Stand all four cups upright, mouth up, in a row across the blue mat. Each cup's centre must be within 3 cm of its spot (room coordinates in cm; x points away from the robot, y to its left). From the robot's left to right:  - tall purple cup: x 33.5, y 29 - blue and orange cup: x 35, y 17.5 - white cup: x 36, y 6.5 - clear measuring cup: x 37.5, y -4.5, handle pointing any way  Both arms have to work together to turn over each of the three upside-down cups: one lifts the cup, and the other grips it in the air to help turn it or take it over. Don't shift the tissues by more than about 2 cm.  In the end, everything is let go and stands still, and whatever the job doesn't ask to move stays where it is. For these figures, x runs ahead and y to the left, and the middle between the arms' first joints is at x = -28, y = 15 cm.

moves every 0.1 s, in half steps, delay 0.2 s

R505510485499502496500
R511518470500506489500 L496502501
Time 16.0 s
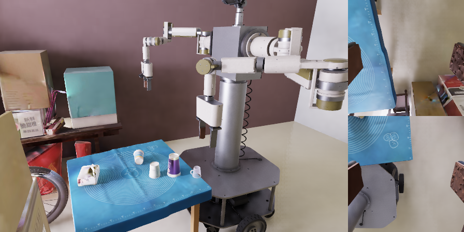C520 R462592638501600499468502595085 L540605459500600497533497406084

R523538440498512480500 L496502501
R534556415497516473500
R541566402498518470500
R544570395499522468500
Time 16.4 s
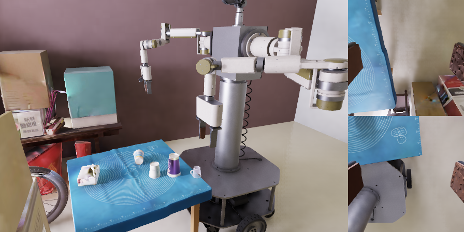C520 R466602624516599496479508597085 L540605459500600497533497406084

R545570391501524468500
R547570391502526471500
R548568390501528473500
R548568390502528475500
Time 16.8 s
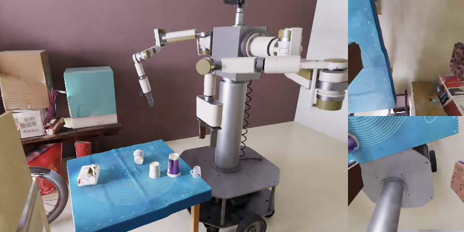C520 R474616604534593491498511599085 L540605459500600497533497406084

R548566390502530477500
R548564390501534479500
R548564390501536479500
R550562388500534481500
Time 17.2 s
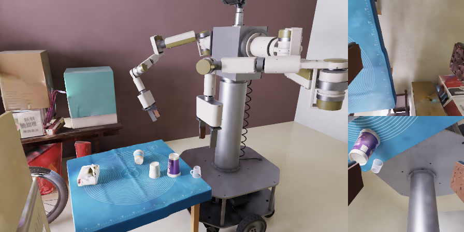C520 R483632578547586479529508595085 L540605459500600497533497406084

R550562388500536483500
R553562387500536483500
R551560397500534483500
R547556404499532485500
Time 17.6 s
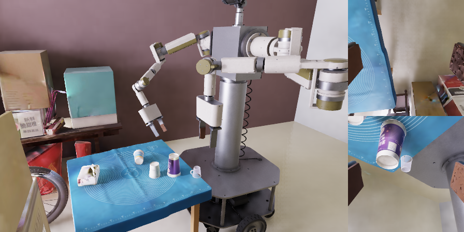C520 R492647554549580464555504583085 L540605459500600497533497406084

R538546439501518492500
R530534470501504496500
R515514486
R506500496
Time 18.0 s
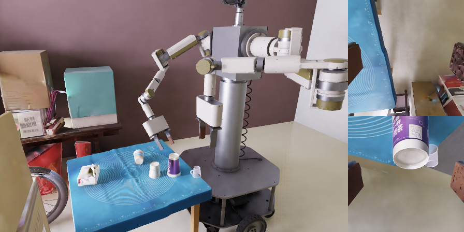C520 R498656543548577458565500576085 L540605459500600497533497406084

R504496495
R504496495
R503494497
R503494497
R503496497
R504496495
R504494495
R503496497
hold
R501496498
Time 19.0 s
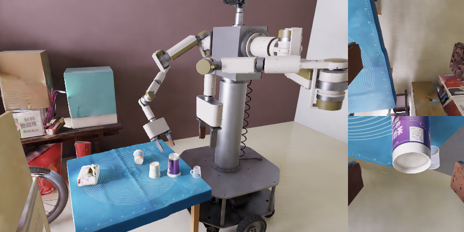C520 R499657543548577459565500576085 L540605459500600497533497406084

R501496498
R503498497
R503498497
R503496499
R503496499
R501498496
R501498496
hold
R503496497
R503496497
hold
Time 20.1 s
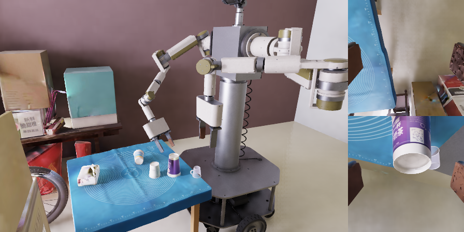C520 R498657543548577458565500576085 L540605459500600497533497406084

hold
R511502498505500504500
R520508497510500508500
R533524484512500515500
R544538473515500522500
R543552475509498512500
R531562479
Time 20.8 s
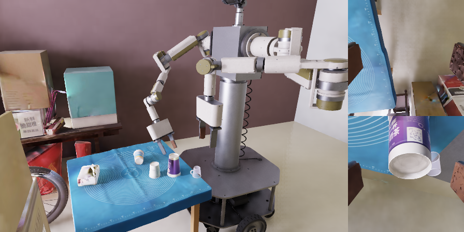C520 R505663539538586467565500576085 L540605459500600497533497406084

R517550489
R513532492
R508514494
R503504499
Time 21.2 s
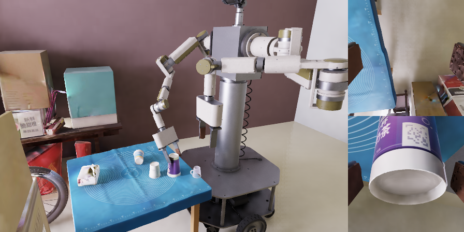C520 R508672537538586467565500576085 L540605459500600497533497406084

hold
hold
hold
R502500501500500500460
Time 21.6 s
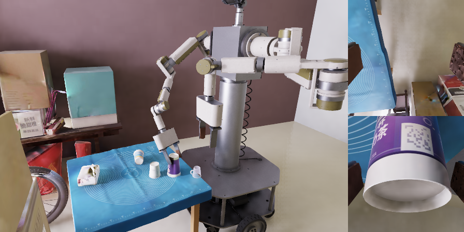C520 R508673537538586467565500576085 L540605459500600497533497406084

R502500501500500500460
R500500500500500500460
R500500500500500500460
R500498500500500500460
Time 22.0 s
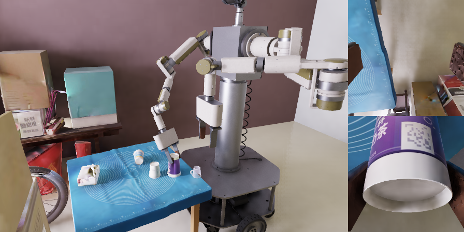C520 R509672537538586467565500576061 L540605459500600497533497406084

R500500500500500500460
R501482498 L489506513506502502500
R500464500 L478510526514504503500
R493450508505516487490 L455522550528508506500
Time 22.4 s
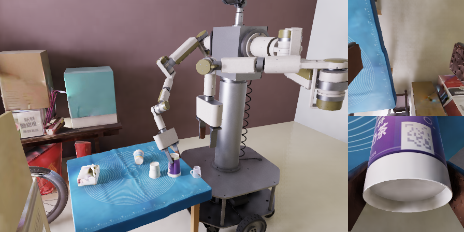C520 R510670536538586467565500576061 L538605461499600500531501405084

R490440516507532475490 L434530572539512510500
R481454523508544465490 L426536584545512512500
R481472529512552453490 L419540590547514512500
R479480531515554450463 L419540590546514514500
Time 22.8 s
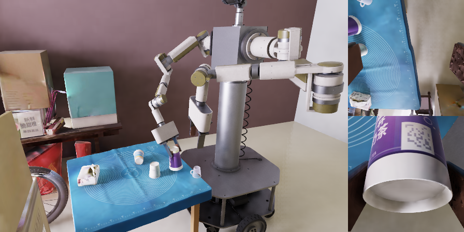C520 R508659540548578460580479555029 L523612477492595531521532408084

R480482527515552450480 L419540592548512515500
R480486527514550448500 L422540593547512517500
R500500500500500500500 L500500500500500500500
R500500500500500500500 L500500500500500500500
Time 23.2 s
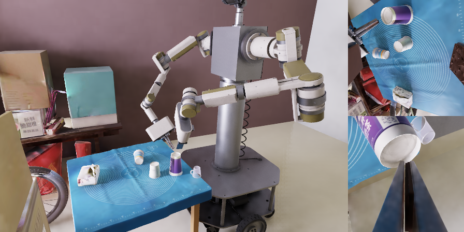C520 R504655545557564449581446522000 L506618495486578560506562421084

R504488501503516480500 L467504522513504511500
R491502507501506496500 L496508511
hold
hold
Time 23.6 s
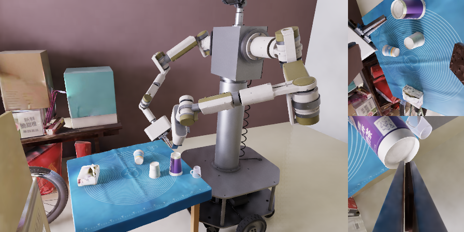C520 R504656545557564448581445522000 L506619495485578560506561421084

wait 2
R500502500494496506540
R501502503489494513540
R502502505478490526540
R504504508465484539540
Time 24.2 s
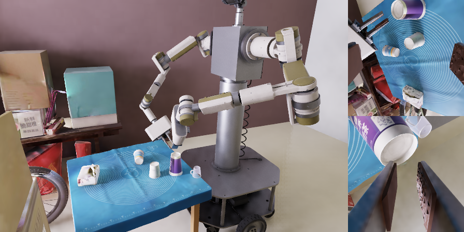C520 R505656545555564447583451526040 L506619495485578560506561421084

R506506513466482543530
R507508515467482546509
R507506511478488532500
R506504508489494519500
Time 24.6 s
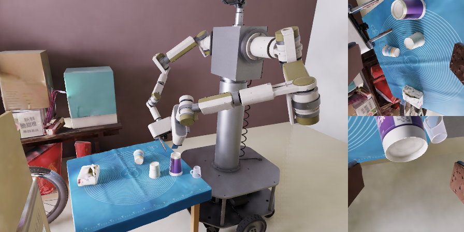C520 R505656546541565435588491546084 L506619495485578560506561421084

R501502503495496509500
hold
hold
hold
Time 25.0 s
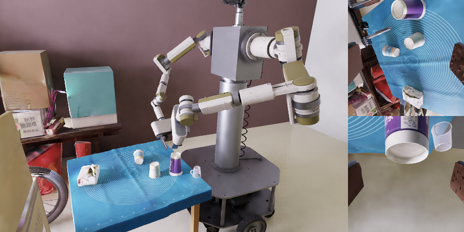C520 R505657547537565434587500549084 L506619495485578560506561421084

hold
R503502499505500504500
R506506496511498506500
R512522483516498510500
R516538474523502514500
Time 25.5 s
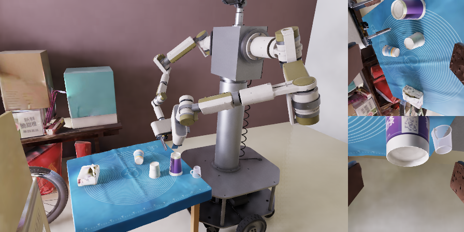C520 R506658547537568437587500550084 L506619495485578560506561421084

R521550471514500509500
R521558469
R516548478
R512530483
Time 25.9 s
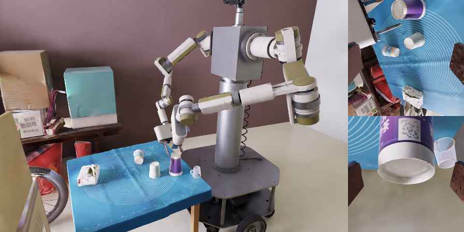C520 R509670541531577444587501549084 L506619495485578560506561421084

R507514492
R503504499
hold
hold
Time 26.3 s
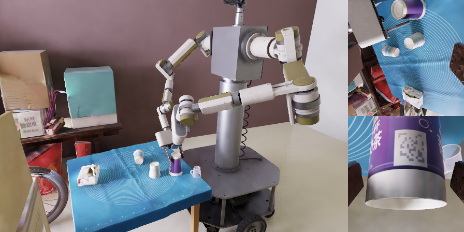C520 R510672539531577444587501549084 L506619495485578560506561421084

R500500500500502500460
R500500500500502500460
R502500501500500500460
R500500500500500500460
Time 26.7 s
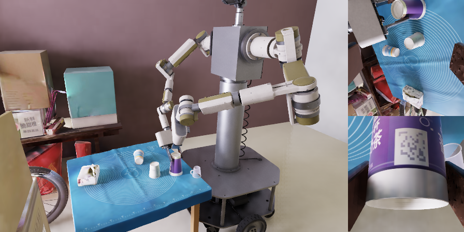C520 R511672539531576444587501549061 L506619495485578560506561421084

R500500500500500500460
R500500500500500500460
R500482500
R500464500
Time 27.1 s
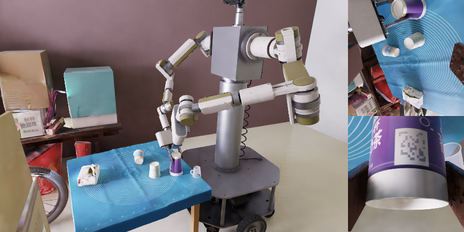C520 R511672539531576444587501549061 L506619495485578560506561421084

R494450500504512482490
R489442500509524467490
R481458500513536456490
R479474499517542447490
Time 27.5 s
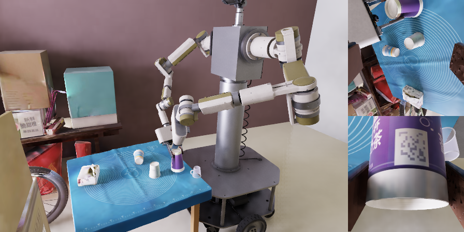C520 R511663539536574443591487540061 L506619495485578560506561421084

R479482499518542443490
R480484497518542443490
R480488497518542443490
R482490498518542443490
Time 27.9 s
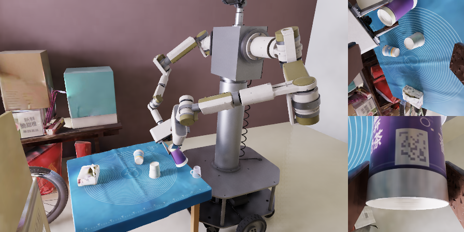C520 R507658539547564439583444506061 L506619495485578560506561421084

R482490498519542441490
R481490500519540441490
R479492499519538441490
R481494500519538441490
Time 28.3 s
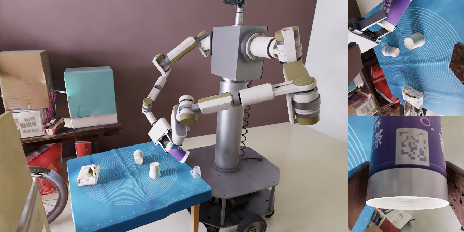C520 R502655539552550431546415473061 L506619495485578560506561421084

R482494498519538439490
R484492498519538439490
R482492498518536438490
R483492500516536438490
